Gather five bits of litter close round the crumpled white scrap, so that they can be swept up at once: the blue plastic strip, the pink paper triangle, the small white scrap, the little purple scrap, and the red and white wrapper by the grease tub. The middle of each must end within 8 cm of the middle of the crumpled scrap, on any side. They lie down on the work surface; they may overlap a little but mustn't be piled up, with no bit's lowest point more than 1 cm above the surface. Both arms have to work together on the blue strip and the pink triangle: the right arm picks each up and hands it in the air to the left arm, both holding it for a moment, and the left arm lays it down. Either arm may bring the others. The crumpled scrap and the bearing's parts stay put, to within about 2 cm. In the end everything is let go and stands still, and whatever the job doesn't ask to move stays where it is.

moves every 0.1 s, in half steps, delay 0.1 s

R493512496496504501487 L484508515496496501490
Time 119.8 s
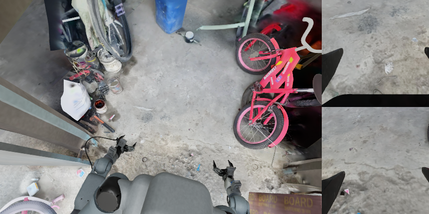C568 R601803280497556583600504501102e591716139 L445809315541561568587497451101e400721186

R485522492490508501487 L469516530492492502490
R476530490488508503477 L455520547493490504483
R473530493490508503484 L450524550493488504488
R477532492492508500490 L450524548493488504492
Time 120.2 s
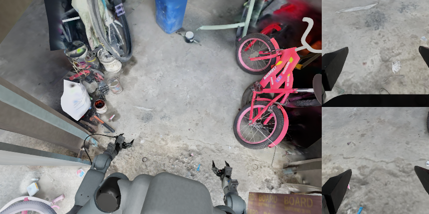C568 R600807279500560580600505496086e589717139 L440812319537565566589495455090e399724189

R472534491492508502484 L450524548493490504488
R472538490490508503486 L448526551493490504489
R471542488488508503490 L446528551493490504492
R481526493494504502500 L467518531495494504500
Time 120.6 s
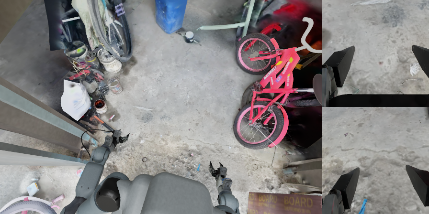C568 R594815276505566575599505489065e585721140 L429817330530570565593496463074e398730198

R481526493494504502486 L467518531495494504490
R480538489492506500487 L461526539492492502490
R471546488490508503490 L450530550492490502493
R481528493494506502500 L469520530494494502500
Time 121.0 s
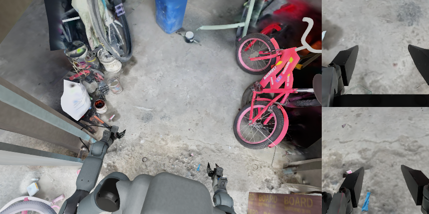C568 R591822274507570571599505484052e581724141 L421822337525574563595496468065e397734206

R483528492494504502486 L469522528495494504489e484502538
R480538489490506501487 L461528537492490502489e482504551
R473546487488508501490 L449532546491490505492
R482526495494506502500 L471522527495494504500
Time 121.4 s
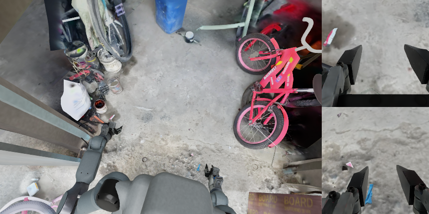C568 R587829272510574566598505480039e577728142 L414826345520577561596496473055e394736215

R484528494494506502494 L471522527494494502495
R481540491492506500494 L463532536492492502500e489504553
R472548490490508503500 L450534548493490504500e488502566
R483530492492504502500 L469522528495494504500
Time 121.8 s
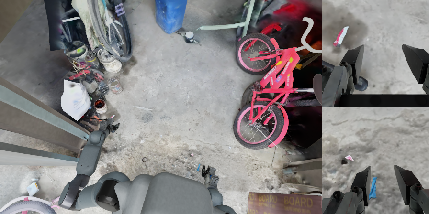C568 R584836270513578562597505475033e573732144 L407831352515580559598497479051e393738224

R486528494494504502500 L471526523492494502500
R485538492492508500500 L462534534492492502500
R476550488488508503500 L451536546493490504500
R484530494494504502500e510512514 L468526526494492502500e493494546
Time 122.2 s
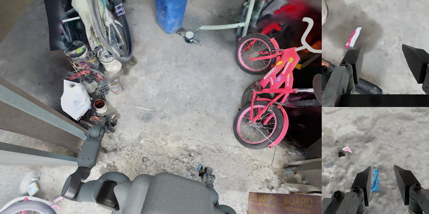C568 R582841269515581557595504470033e569735146 L401836358511582556598498483050e394739232

R490530495494504500500e515512514 L472528525494492502500e492492550
R485540492492506500500 L461540530491492505500
R479544492490508503500 L460542535491492505500
R484532494492504502500e507514517 L471528523494494502500
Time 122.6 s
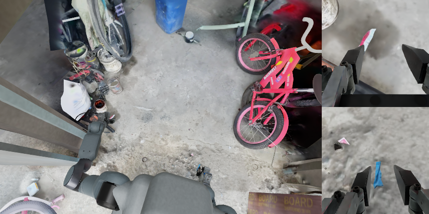C568 R579848268516584552594503466033e568739149 L394842364507585553599499489050e394740243

R493526498494504502500e520512517 L483530513494494502500
R498526499496502499500 L486536510494494502500
R493524498496502501500 L491534511496496501500e508500535
R493520498496504501500 L490526507496496501500e503494530
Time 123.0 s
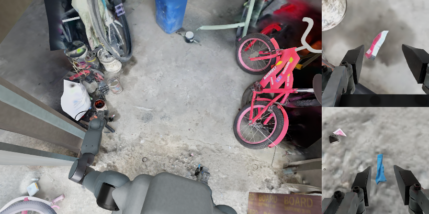C568 R577855266517586547593502463033e569742153 L390849369503587550600500493050e397741252

R496516499e516508512 L487520504
R494514500496502501500e524506512 L489514505498498501500
R499512498 L491514505498498501500
R496512499 L497516505498498501500
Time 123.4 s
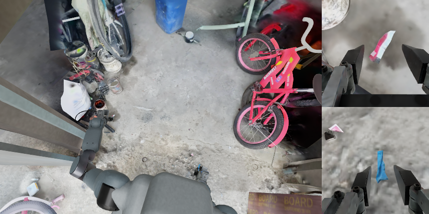C568 R576858266518587545592502460033e571744155 L387852370501588548600501495050e398741257

R497512497498502501500 L499516504498498501500
R498510499 L497514503
R496506501e515504508 L499510502e500494513
R498504501e519502507 L500506500e497494509
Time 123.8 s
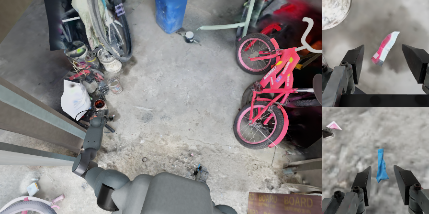C568 R576860266518588544591502459033e571744156 L387854371501588547600501496050e400742259

hold
L496498499
hold
hold
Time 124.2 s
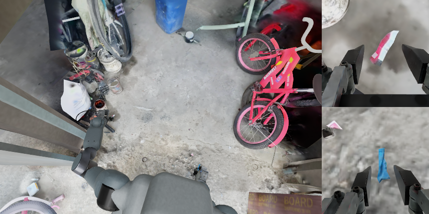C568 R576860266518588544591502460033e573744156 L387855371501588547600501496050e400741260

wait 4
R499510498 L502512501
R501520496 L504526501
R498522494 L508530498
R499520496 L507528496
R496512499 L502516499
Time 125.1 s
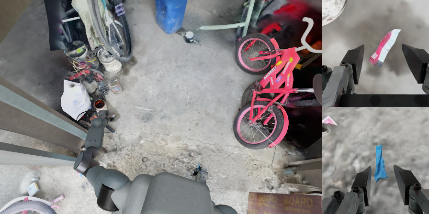C568 R576864265518588544591501460033e573745157 L387859371500588547600502496050e402742262

R496508501e511502507 L504510499
R496504501e512502507 L504508499
R500504500 L506508498
R500504500 L506508498
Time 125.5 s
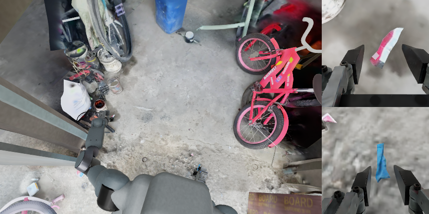C568 R576865265518588544591502460033e574746158 L387860371500588547600502496050e403742263

R498506501 L506508500
R498504501498500501467 L506506500498500501460
R498502499498500501467 L506504498498500501460
R499502496498500501478 L506504498499500498460
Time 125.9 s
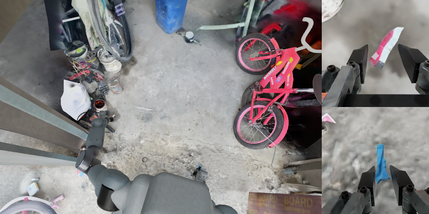C568 R576866266518588544592501460020e575746159 L387861371500588547600502497031e403743264

R497502497500500500483 L506502500499500498478
R497502497500500500483 L503506497498500501490
R497502497500500500483 L501504498
L503504495
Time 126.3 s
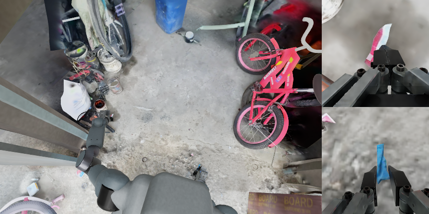C568 R576866266518588544591501460017e575746159 L387861372500588547600502496000e403743264

L503504497
R498494501 L502496499
R501486502 L501488502
R501466504 L499466502e471482486
R504448507 L494444508e460474478
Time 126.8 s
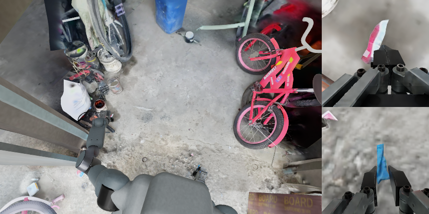C568 R575864265518588543592501460017e574745158 L388860370500589545600501497000e403742264

R507462508 L495456512
R507482508e515496500 L505480509
R507494504e513498502 L502492506
R506494507 L497494505
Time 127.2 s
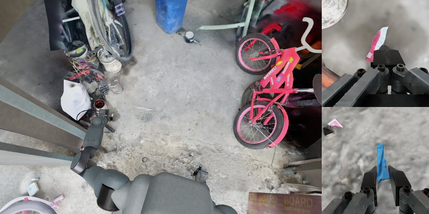C568 R575859265518588543591501459017e575743156 L388855371500589546600502496000e399740261

R503494510 L498492507
R503494510 L496492507
R504496505 L498494507
R503498503 L497496505
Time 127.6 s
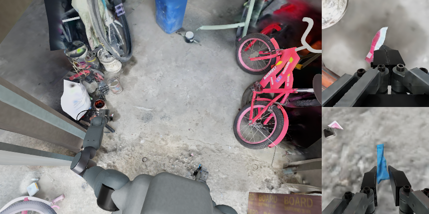C568 R576859265518588544591501460017e576743156 L388854371500589546600502496000e398740261

L499496502
hold
hold
hold
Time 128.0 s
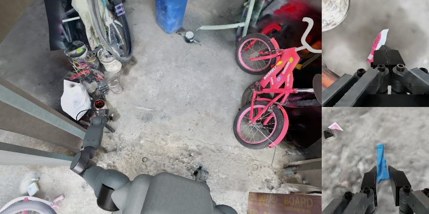C568 R576859266518588544591501460017e576743156 L387854372500589546600502496000e398739261

hold
L500502500500500500540
L500500500500500500540
L500502500500500500540
L500500500500500500528
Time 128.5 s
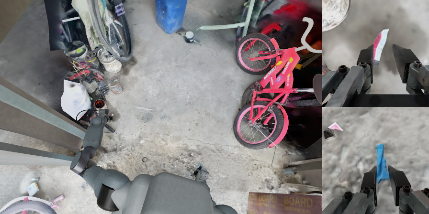C568 R576859266518588544591501460017e576743156 L387854372500589546600502496031e398739261

L500500500500500500516
L502500499500500500508
hold
hold
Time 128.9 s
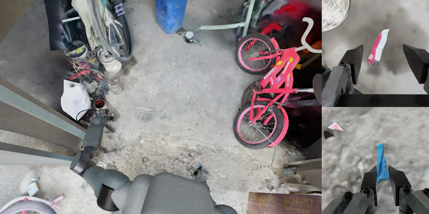C568 R576859266518588544591501460017e576743156 L387854372500589547600502496053e398739261

hold
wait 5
L494512502496502499488
L490520503492504500488
L488522503490504501491
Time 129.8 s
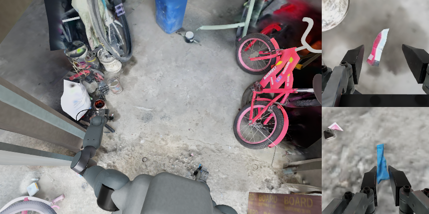C568 R576859266518588544591501460017e576743156 L387855372501589545600502495048e399739263

L496518499492504500500
L496514499492504500500
L497516497490506501500
L498516499490506501500
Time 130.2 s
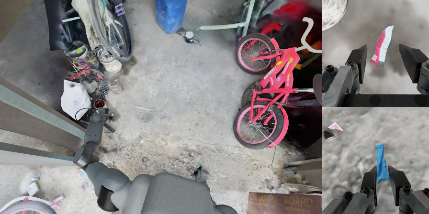C568 R576859266518588544591501460017e576743156 L386858372502592539600502492042e402739270

L498512499492502502500
L498508499
L500506500
L499508498
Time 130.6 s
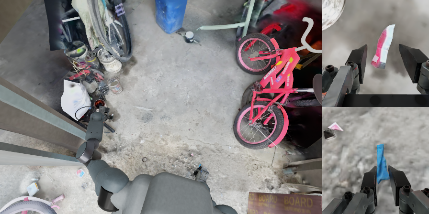C568 R576859266518588544591501460017e576743156 L385859372501593536600502490042e404738274

L501506498e498492509
L502506499e497492509
L496504499
L494500502
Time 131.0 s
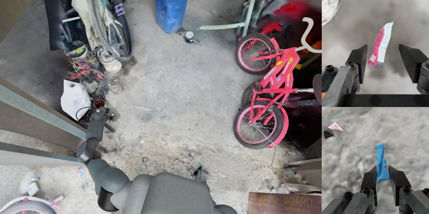C568 R576859266518588544591501460017e576743156 L386861372502594535600502490042e404737275

hold
hold
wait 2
L500502500
L500504500
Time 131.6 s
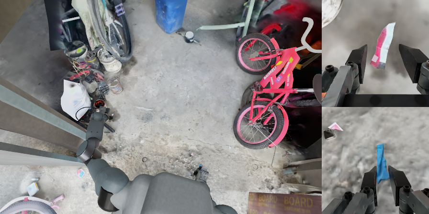C568 R576859266518588544591501460017e576743156 L385861372501593535599502490042e404737276

L499504498
L502504499
L504502499
L504502499
